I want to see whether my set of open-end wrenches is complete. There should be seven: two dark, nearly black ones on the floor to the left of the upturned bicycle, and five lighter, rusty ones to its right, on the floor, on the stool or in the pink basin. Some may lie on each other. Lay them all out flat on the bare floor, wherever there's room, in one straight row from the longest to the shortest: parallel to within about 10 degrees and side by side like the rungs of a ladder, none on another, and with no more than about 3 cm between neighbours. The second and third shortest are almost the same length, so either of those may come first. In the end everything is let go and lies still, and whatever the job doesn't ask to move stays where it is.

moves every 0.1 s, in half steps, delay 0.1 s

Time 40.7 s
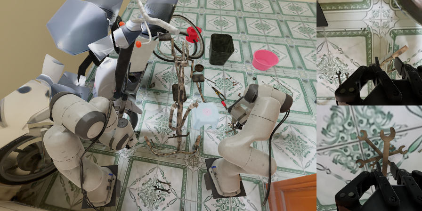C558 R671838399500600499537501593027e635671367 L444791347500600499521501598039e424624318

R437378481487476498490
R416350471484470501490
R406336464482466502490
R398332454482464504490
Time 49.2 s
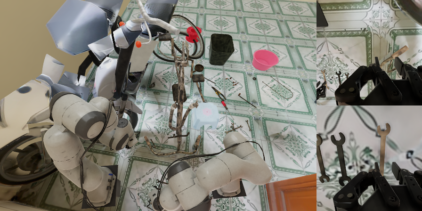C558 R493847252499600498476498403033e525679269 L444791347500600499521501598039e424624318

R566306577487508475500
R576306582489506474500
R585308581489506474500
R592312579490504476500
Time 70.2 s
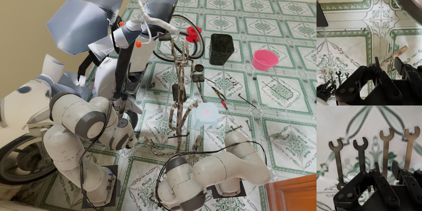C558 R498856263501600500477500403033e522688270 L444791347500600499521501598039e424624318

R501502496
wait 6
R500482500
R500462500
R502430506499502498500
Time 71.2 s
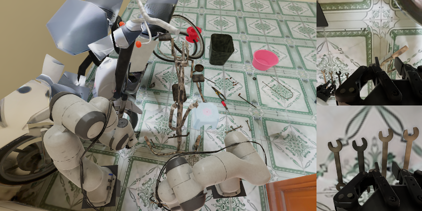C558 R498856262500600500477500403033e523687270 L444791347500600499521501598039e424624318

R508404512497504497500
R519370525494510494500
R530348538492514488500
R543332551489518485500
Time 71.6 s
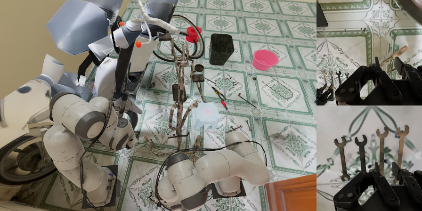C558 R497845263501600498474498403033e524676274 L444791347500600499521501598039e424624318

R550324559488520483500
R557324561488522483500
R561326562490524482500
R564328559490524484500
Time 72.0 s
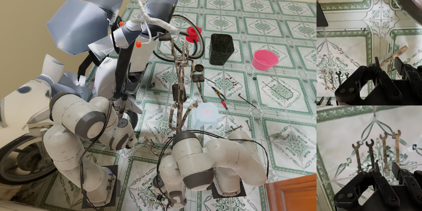C558 R502820272508599490462494408033e531652291 L444791347500600499521501598039e424624318

R566330558493526485500
R567332555495526485500
R569334555497526486500
R570334552500528487500
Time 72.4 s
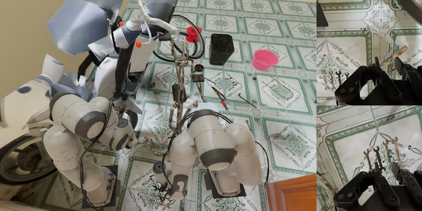C558 R510797281515598484450494414033e548632301 L444791347500600499521501598039e424624318

R570336550502528489500
R573336547506528492500
R573338547508528493500
R577340546511530496500
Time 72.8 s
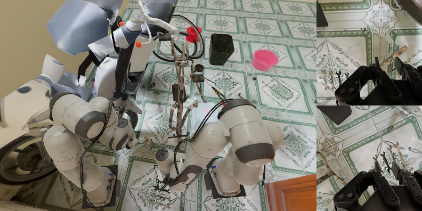C558 R519775288520596482439498421033e575618298 L444791347500600499521501598039e424624318

R579342545514534497500
R581344546516536499500
R584348548516538499500
R588354553517540501500
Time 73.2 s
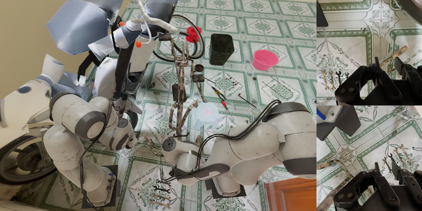C558 R530754294523596484429505430033e606616288 L444791347500600499521501598039e424624318

R589360558520542502500
R596370567522544503500e706610392
R600378572522544503500e680626388
R605392580520546504500
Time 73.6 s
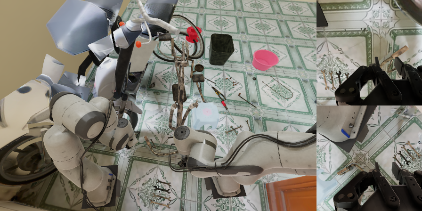C558 R544734302523596486417512445033e633626275 L444791347500600499521501598039e424624318

R607404586518550504500
R610424594515552506500
R612440599512552504500
R614464605509552501500
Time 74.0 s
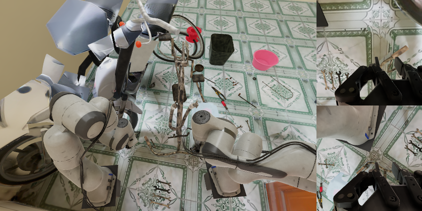C558 R561722316520597489407515466033e646641259 L444791347500600499521501598039e424624318

R612480608506552500500
R611500610502552499500e429498435
R609514611499550498500e410464459
R608528613497548497500
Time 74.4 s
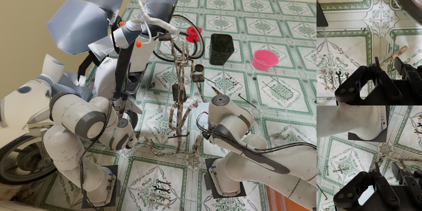C558 R576720330517598487402516489033e642647249 L444791347500600499521501598039e424624318

R603542617496546495500
R599558618495544491500
R597568617492542490500
R596582615492540488500
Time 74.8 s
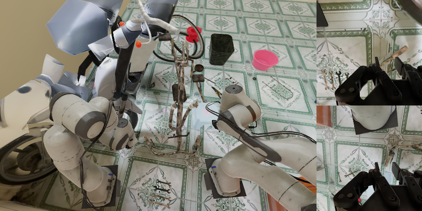C558 R592726345514598485402516512033e629640246 L444791347500600499521501598039e424624318

R598588615491542486500
R600594614493542485500
R602600615494544483500
R604610613494542483500
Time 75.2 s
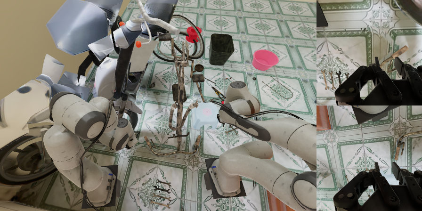C558 R607740359514597482407519532033e616624265 L444791347500600499521501598039e424624318

R605618610495542480500
R605626606497540480500
R609632603499540479500
R609638598502538480500
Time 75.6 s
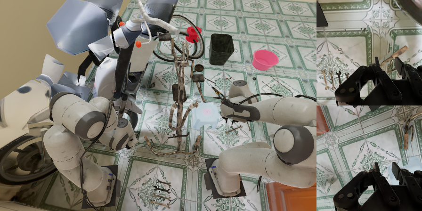C558 R619755371514597480416522549033e609615293 L444791347500600499521501598039e424624318

R612642593502536480500
R612644589505536484540
R609648585508536485540
R610650583508536487540
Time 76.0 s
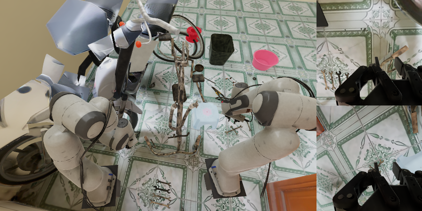C558 R632772380515597480427524563045e605618322 L444791347500600499521501598039e424624318

R612652580511534488540
R612654576512532492532
R612656574513530496523
R612656570515528501513
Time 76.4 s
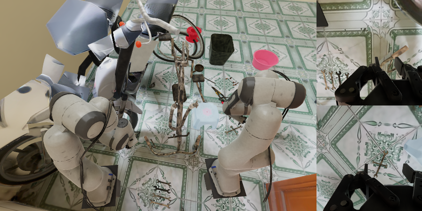C558 R645789387514598483438522576078e606628344 L444791347500600499521501598039e424624318

R612656568518528502500
R610656564521528506500
R608658563522528507500
R598656560522526509500
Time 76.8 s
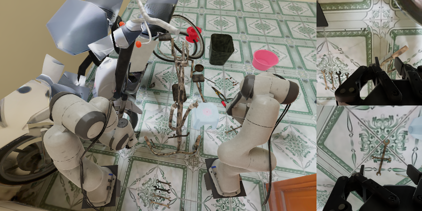C558 R659808393509599489450514585087e619645358 L444791347500600499521501598039e424624318

R593656557520524510500
R572638550518518509500
R553622543515514506500
R529586537511508502500
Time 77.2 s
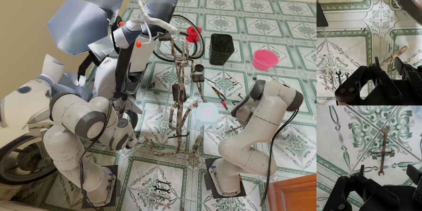C558 R672826397503600496459505591087e637661361 L444791347500600499521501598039e424624318

R515556533506504500500
R506532530
R505520526
R505514521
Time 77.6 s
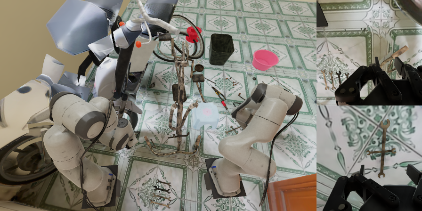C558 R674833400501600498461502592087e642668362 L444791347500600499521501598039e424624318

R505516515
R504516511
R503514508
R501510504
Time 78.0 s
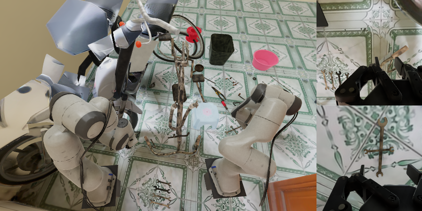C558 R674834401501600499462501592087e642670362 L444791347500600499521501598039e424624318

R503504503
hold
R506496498
R505496496
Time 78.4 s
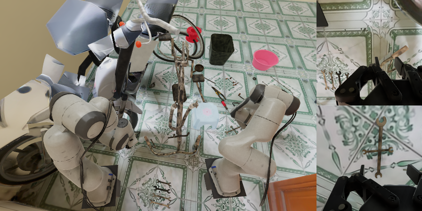C558 R674835402502600500462501592087e642671363 L444791347500600499521501598039e424624318

R503496495
R499496496
R497496499
R497496499
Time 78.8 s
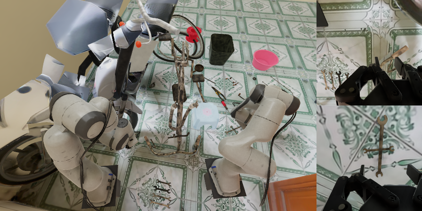C558 R675835402502600499462501592087e642671363 L444791347500600499521501598039e424624318

R497496499
R499496498
R499496496
R494516496501502502462
R492534494501502502462
R487556494501502502465
R485574494501502504475
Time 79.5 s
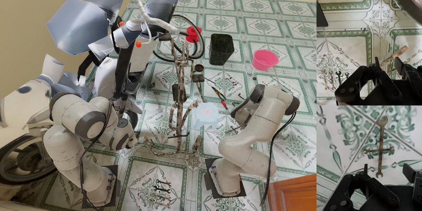C558 R674837401502600499462502592064e642673364 L444791347500600499521501598039e424624318

R485586501501502504486
R487590506
R493582511
R496572514
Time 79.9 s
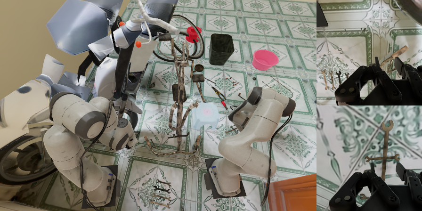C558 R672847398501600498461502592050e643680365 L444791347500600499521501598039e424624318

R499560515
R501550516
R501540516
R501536515
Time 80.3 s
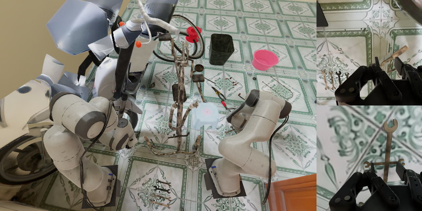C558 R672853399501600498461502592050e643687366 L444791347500600499521501598039e424624318

R499532515
R498532513
R498530513
R498530511
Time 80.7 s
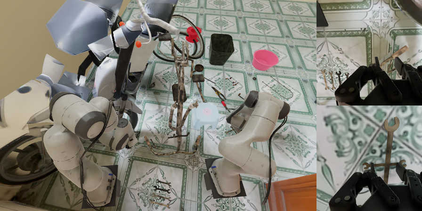C558 R672855399501600498461502592050e644689366 L444791347500600499521501598039e424624318

R498526511
R498520511
R498514511503502503460
R498508511503502503460
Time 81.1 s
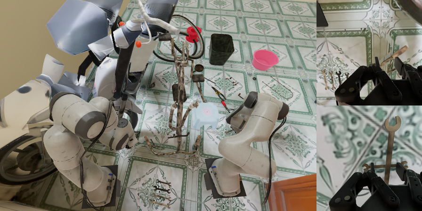C558 R672857399501600498461502592047e644691366 L444791347500600499521501598039e424624318

R497506510503502503460
R498504501503504503462
R497486497501504504472
R497466497501504504473
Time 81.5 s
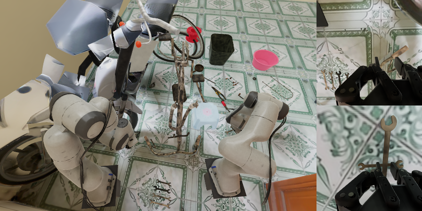C558 R672856401501600499461501592027e644690366 L444791347500600499521501598039e424624318

R497440497501502504473
R497416497
R494412496
R492418490
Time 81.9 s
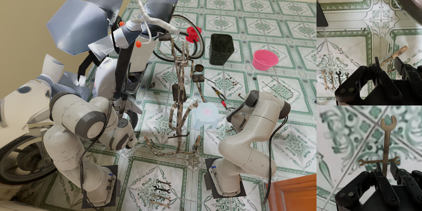C558 R673851402502600500461501592027e643687366 L444791347500600499521501598039e424624318

R489442485
R488462483497502505490
R488478483497502505490
R489486485497502505490
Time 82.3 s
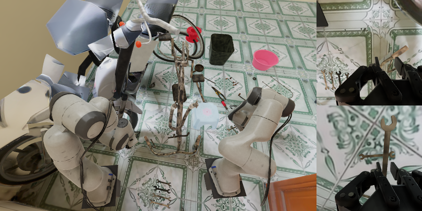C558 R673844402502600501461500592027e643679365 L444791347500600499521501598039e424624318

R490490489497502505490
R492488490
R494488494
R494490496
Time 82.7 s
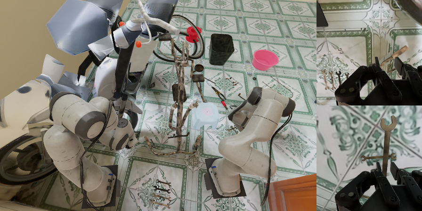C558 R672844400501600500462501592027e643678365 L444791347500600499521501598039e424624318

R496492499
R494496502
R496500501
R498504501
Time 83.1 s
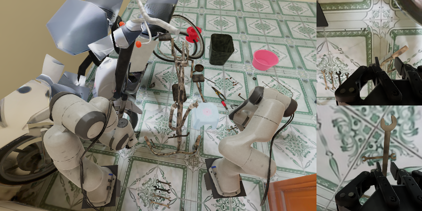C558 R672842400500600499463501593026e644677364 L444791347500600499521501598039e424624318

R500504500
R500504500
R503504501
R503504501
R503504501
R503504501
R503504501
R493480498499496498490
R481456494497494497490
R459418484493488492490
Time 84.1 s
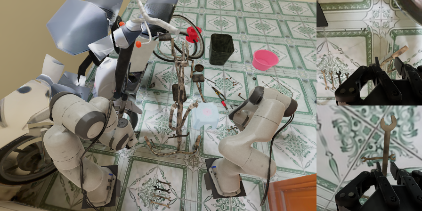C558 R671842400500600499462500592027e643675364 L444791347500600499521501598039e424624318

R437382477488484489490
R417358467485480486490
R406344460483478487490
R399340452483480487490
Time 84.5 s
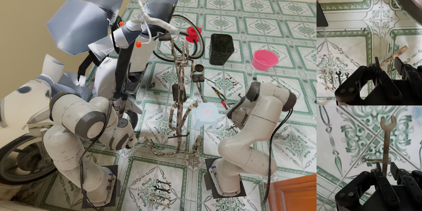C558 R662828398504600494451507587027e631662365 L444791347500600499521501598039e424624318

R402340447484480489490
R402342442484480491490
R404344442485480492490
R406346441485480494490
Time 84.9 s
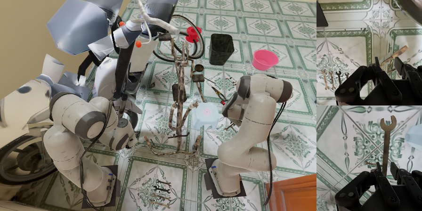C558 R648808392510599486440517578027e613644359 L444791347500600499521501598039e424624318

R404348442488480496490
R404350442489480499490
R402350440490480501490
R402352440491480505490
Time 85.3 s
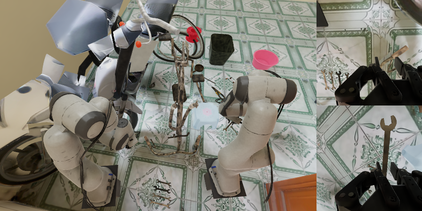C558 R636789385514597479430525567027e602628343 L444791347500600499521501598039e424624318

R402354440494478508490
R400356437496478512490
R402358434498476513490
R401362432499476515490
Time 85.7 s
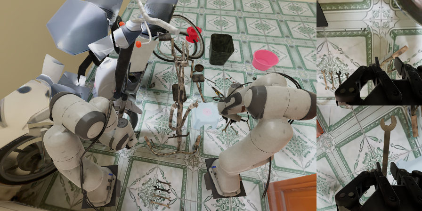C558 R625772378514596475422526556027e603617321 L444791347500600499521501598039e424624318

R398364431501472516490
R395370426502470518490
R396374423502466518490
R396380417505466520490
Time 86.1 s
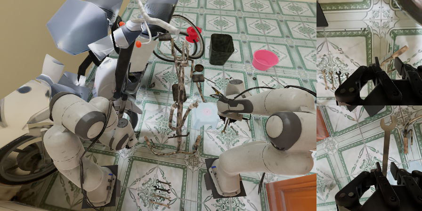C558 R612753368512595473413523544027e609615293 L444791347500600499521501598039e424624318

R391386415505464521490
R389394409506464523490
R387400403506462523490
R386408399507462521490
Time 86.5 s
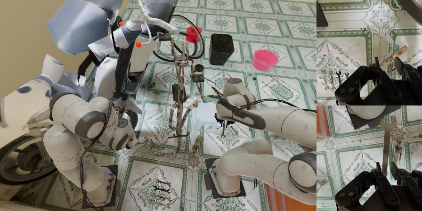C558 R597735354510596474405517525027e620624265 L444791347500600499521501598039e424624318

R384416396506460519490
R383426392508458518490
R384436389508458516490
R383450385507456515490
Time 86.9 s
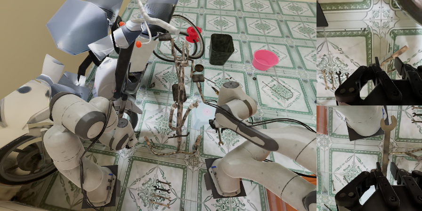C558 R581724338509597477401510505027e632638252 L444791347500600499521501598039e424624318

R382460384504456513490
R381478380502456512490
R379492380501458510490
R379512380498458507490
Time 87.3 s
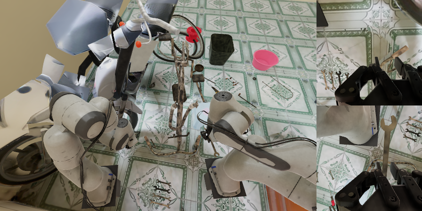C558 R567719324508598481402505484027e644646251 L444791347500600499521501598039e424624318

R379528385496458506490
R377550394493460504490e484416596
R377568398490462501490e442386602
R381586405489464499490
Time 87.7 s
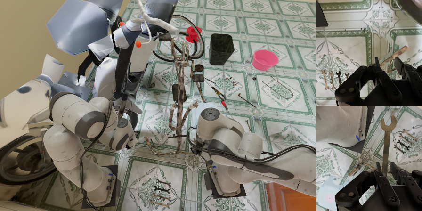C558 R550725306508598484409501460027e648642262 L444791347500600499521501598039e424624318

R383598409486464496490
R388610411484464497490
R390616411482464496490
R391622410482466496490
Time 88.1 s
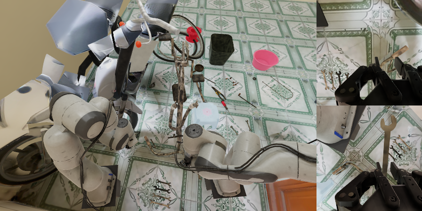C558 R538737297510598484416499445027e638629272 L444791347500600499521501598039e424624318

R389624409482466496490
R390630406482468498490
R392636406482470498490
R396642404483472499490
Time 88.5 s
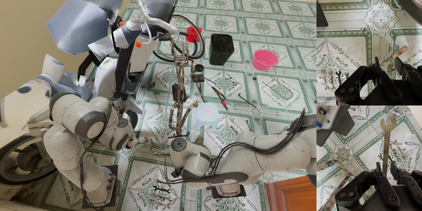C558 R527754288513598483428498431027e611616284 L444791347500600499521501598039e424624318

R400648403483474499490
R405652406486474503490
R407656407489474504490
R413658405491476505490
